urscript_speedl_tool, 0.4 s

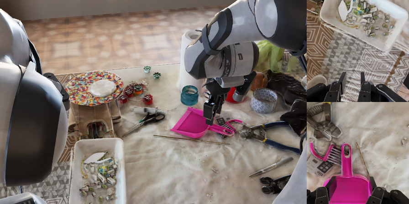R 190 802 908, -2 100 -1, -50 -2 -86, 62. L -295 704 677, 0 100 0, 53 0 -85, 30. Camera 887, 0 63 77, 100 0 0

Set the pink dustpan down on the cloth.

speedl(in_tool([-0.002, -0.003, 0.000, -0.01, -0.01, 0.00]), a=5) # right
rq_move(77) # right
speedl(in_tool([0.000, 0.000, 0.000, 0.00, 0.00, 0.00]), a=5) # left
rq_move(168) # left
